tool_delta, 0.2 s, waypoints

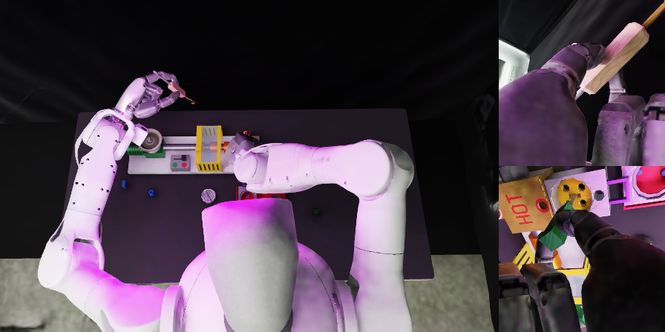R -7 1118 443, 31 90 30, 57 8 -82, 12, tips -45 -84 196, -44 -103 196, -28 -77 98, -6 -78 91, 12 -85 82. L -187 885 541, 98 12 17, -17 -1 99, 12, tips -43 87 192, -44 108 193, -26 79 99, -6 81 93, 13 87 83. Camera 1262, 0 94 35, 100 0 0

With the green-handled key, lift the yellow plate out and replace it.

R496501508500500500488t500500500i500500500l500500500 L500500500500500500488i500499500m500500500r500500500
